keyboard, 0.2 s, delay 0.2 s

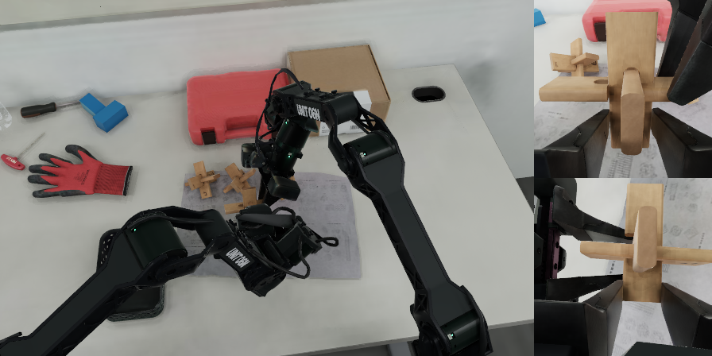R -6 823 504, -38 79 -48, -20 44 88, 28. L -33 844 474, -21 45 87, 98 6 21, 28. Camera 949, 0 83 56, 100 0 0

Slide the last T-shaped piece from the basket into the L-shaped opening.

R> x28 L> a4 s1 x28
